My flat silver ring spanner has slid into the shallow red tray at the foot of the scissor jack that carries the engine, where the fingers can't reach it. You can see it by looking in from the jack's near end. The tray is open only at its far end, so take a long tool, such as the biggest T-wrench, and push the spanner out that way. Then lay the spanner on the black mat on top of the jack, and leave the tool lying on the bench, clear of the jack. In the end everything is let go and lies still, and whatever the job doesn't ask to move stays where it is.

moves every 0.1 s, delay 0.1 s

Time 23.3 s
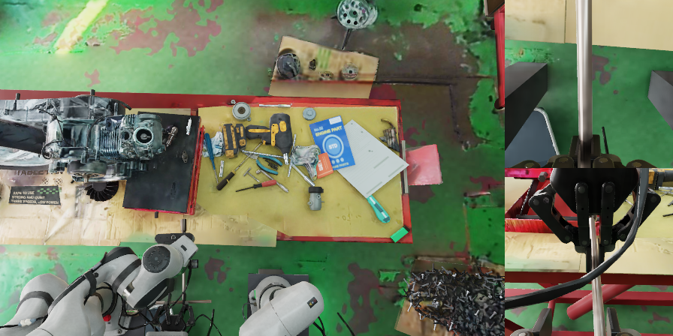C580 R436806194499550587600501500047e548733113 L440813216500599486600500504011e368670171

R513513508496497498500
R512515506496497498500
R511517506497497498500
R511516505497497498500e503491504
R510516505498498498500e502492503
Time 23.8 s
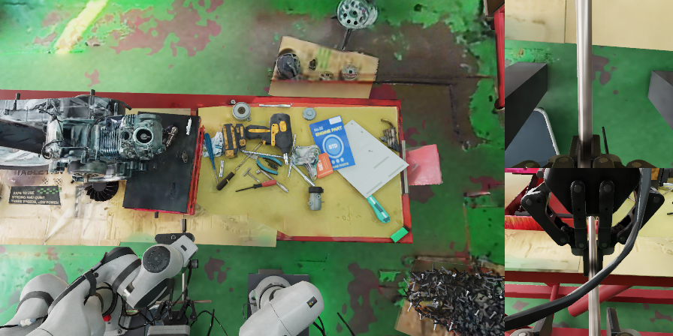C580 R438807198497552585600501503047e549731113 L440813216500599486600500504011e368670171

R509514504498498498500
R508512504
R507510504
R507509504
R507509504
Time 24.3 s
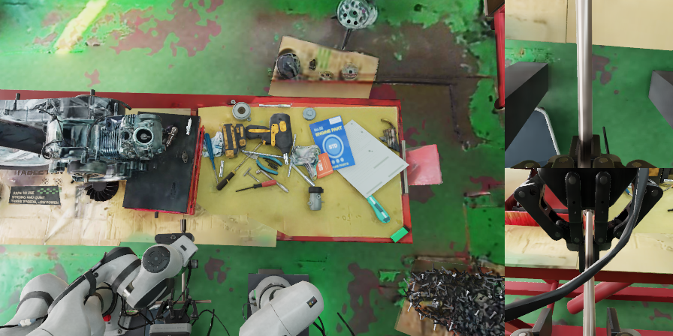C580 R438809198497553585600501503047e549731113 L439813216500599486600501504011e368670171

R507509504
R507509503
R507507501
R505505499
R503502498
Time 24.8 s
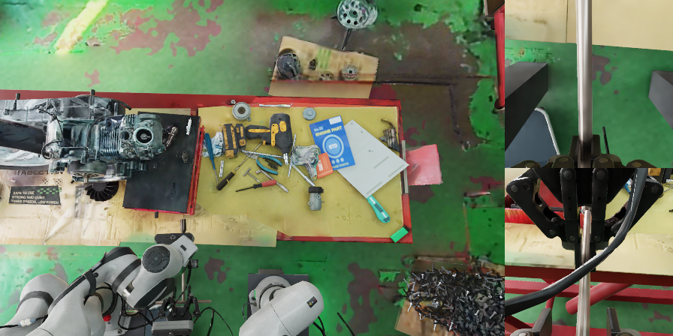C580 R440811199496553585600500505047e549730114 L439813216500599486600501504011e368670171

R501501498
R500499498
R500498498
R500498498
R500498498
R500498498
R500498499
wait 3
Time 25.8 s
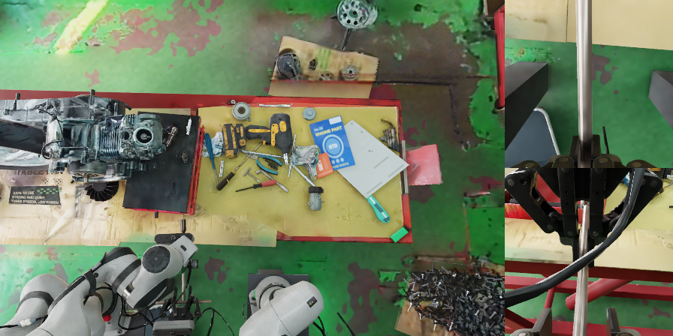C580 R440812199496554584600499505047e549728114 L439813216500599486600501505011e368670171

hold
hold
hold
hold
R499499500501500500460
R499499500501500500460
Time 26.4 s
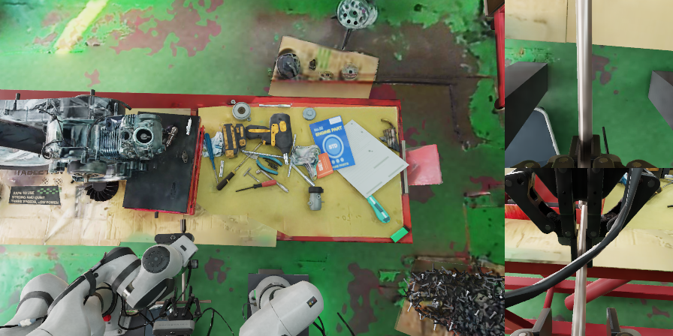C580 R440811199497554584600500504047e549728114 L440813216500599486600500505011e368670171

R499499500501500500460
R498499500501500500470
R499499501501500500485
R499499501501500500488
R499499501501500500488
